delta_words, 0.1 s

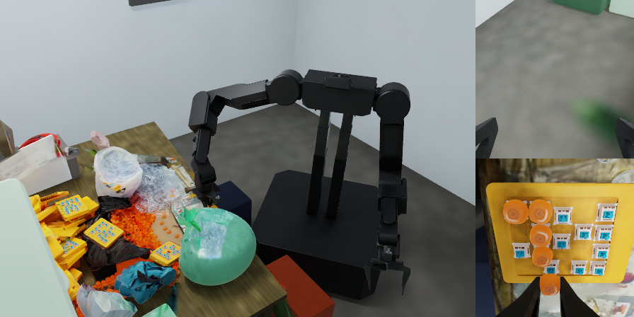R -130 1173 1359, 1 100 0, -83 1 -55, 16. L 493 1144 905, -18 55 -82, -94 15 31, 99. Base. Camera 1222, 0 56 83, 100 0 0

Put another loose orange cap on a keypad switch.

R right 1 down 3 away 3 tipaway 0 close 4 L right 0 tipaway 0 B500500500
